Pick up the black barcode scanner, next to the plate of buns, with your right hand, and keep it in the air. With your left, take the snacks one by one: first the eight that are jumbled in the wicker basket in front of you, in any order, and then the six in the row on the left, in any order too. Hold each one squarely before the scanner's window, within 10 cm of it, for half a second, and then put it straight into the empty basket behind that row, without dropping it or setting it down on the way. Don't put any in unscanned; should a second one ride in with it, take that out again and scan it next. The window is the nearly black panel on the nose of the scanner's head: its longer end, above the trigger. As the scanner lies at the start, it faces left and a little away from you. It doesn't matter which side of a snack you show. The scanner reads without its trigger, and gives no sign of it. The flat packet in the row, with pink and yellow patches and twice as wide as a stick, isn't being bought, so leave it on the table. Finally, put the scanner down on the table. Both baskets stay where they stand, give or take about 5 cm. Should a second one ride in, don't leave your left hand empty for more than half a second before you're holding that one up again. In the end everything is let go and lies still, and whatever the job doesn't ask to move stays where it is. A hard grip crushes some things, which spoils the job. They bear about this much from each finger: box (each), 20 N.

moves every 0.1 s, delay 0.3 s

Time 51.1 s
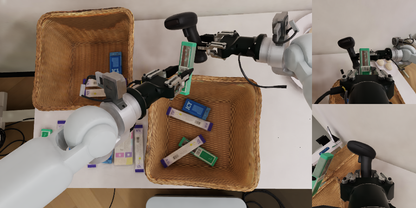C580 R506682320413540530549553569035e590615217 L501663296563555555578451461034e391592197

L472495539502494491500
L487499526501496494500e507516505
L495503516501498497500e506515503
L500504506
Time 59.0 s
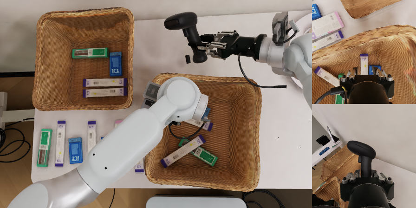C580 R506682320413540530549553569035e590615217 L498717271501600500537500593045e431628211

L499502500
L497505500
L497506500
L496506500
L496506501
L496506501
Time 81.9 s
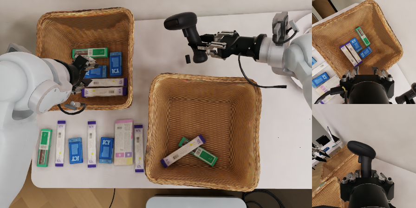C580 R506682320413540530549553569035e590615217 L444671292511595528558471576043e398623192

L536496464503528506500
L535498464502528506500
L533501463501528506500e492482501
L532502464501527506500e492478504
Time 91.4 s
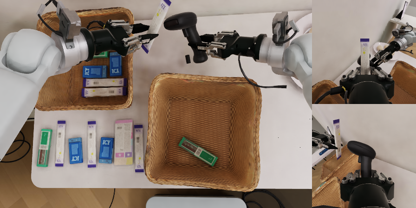C580 R506682320413540530549553569035e590615217 L482661317573558536555481419027e409575212

L441514485501509518500
L437517485502511521500e493492493
L437520485502513523500e495495495
L440521486502513524500
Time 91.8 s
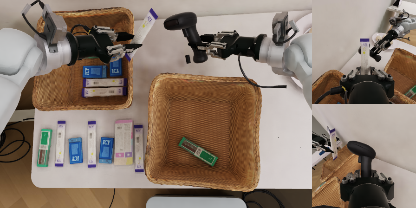C580 R506682320413540530549553569035e590615217 L468664311567568530549489414027e407572210

L445527487501514524500
L449533487501514524500
L458545489501513524500
L467552490501513522500e511514510
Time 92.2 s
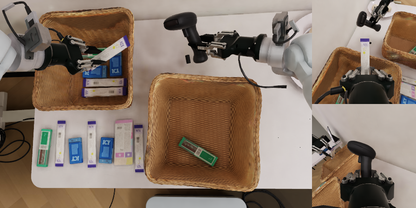C580 R506682320413540530549553569035e590615217 L442673305545587520532505405027e406568209

L483561492500511518500e513527513
L493566494500508514500
L500559497499506508500
L498552497499503505500
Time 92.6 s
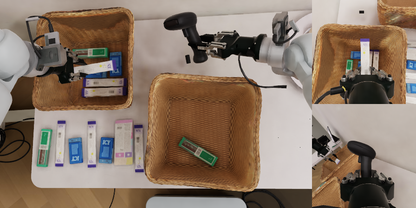C580 R506682320413540530549553569035e590615217 L426691302517597516509515402027e411571213

L493538500
L497528499e503525501
L497515502e499516499
L499509500
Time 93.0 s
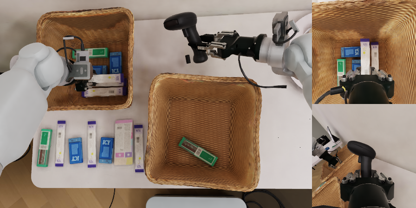C580 R506682320413540530549553569035e590615217 L426713301507599514500514401027e418584218

L497504500500499500514
L497502500500500500512
L498501500500500500509
hold
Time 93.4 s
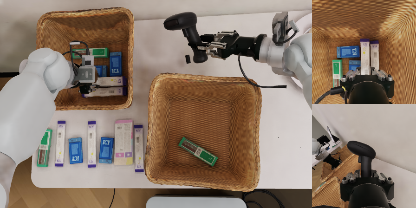C580 R506682320413540530549553569035e590615217 L425719301507599515500515401028e419590218

L499502499
L499502499
hold
hold
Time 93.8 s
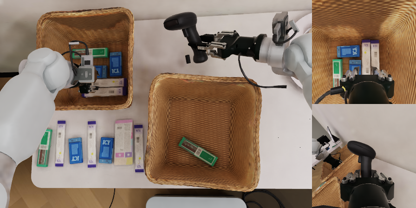C580 R506682320413540530549553569035e590615217 L425719301507599515501515401039e419590218

hold
L500492500
L501484500
L503462498501500500510
L506447495500500500510
L514436493500502499507
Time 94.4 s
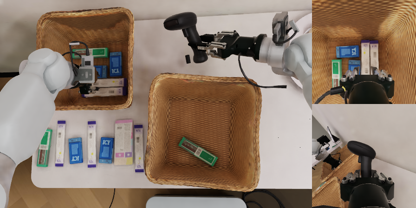C580 R506682320413540530549553569035e590615217 L425718300507599514501514401039e418588218

L519434489500504499500e480455482
L524437483499506499500e481460480
L533440481499507498500
L542451475498508499500
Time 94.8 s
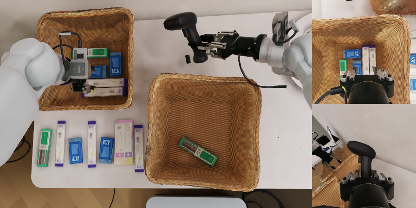C580 R506682320413540530549553569035e590615217 L428697298507599514499514401048e413572214

L545459470498508499500
L551474463498509499500e495482489
L556483461498510498500e497489493
L559495457496510498500
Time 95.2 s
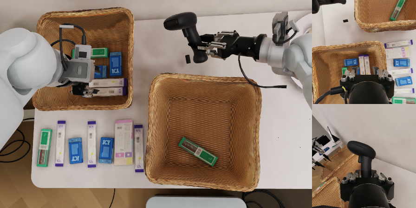C580 R506682320413540530549553569035e590615217 L442675289509599510490511401049e408558207

L557501458497510499500
L557511460497511499500
L554518461497511499500e512511513
L550530462497510499500e514520517
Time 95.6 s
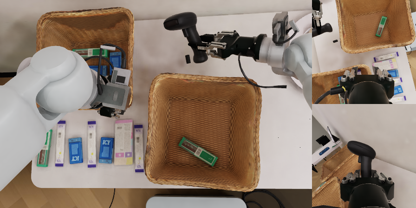C580 R506682320413540530549553569035e590615217 L463670274511599505478508403049e409553206

L548538463497509498500
L542546467496509499500
L538551470496509499500
L533555475497508499500
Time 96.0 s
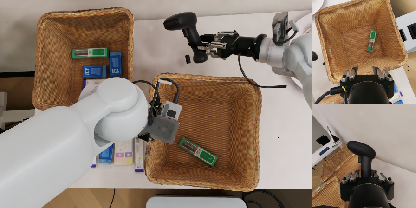C580 R506682320413540530549553569035e590615217 L485679260513599501465505407049e416557212

L529556477498507499500
L521552483498505500500e517543512
L514548486498504500500e513543508
L509532493
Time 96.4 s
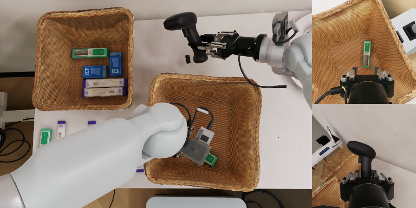C580 R506682320413540530549553569035e590615217 L501700249514599495453502412049e426570220

L505518497
L501507502
L500503501
hold
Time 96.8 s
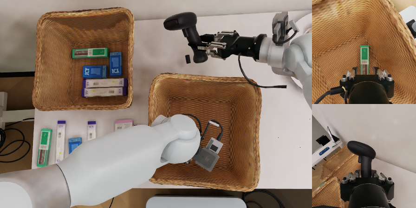C580 R506682320413540530549553569035e590615217 L506716244514599492449500414049e432583223

hold
hold
hold
L501503499
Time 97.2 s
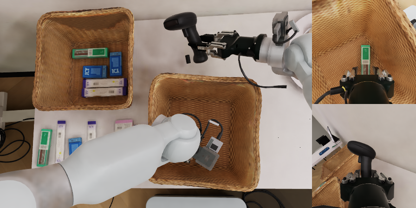C580 R506682320413540530549553569035e590615217 L506717244514599492449501414049e433584223

L502505498
L502505497
L502505498
L502505498500501500500
L502504499e497510499
L502505499e496512499
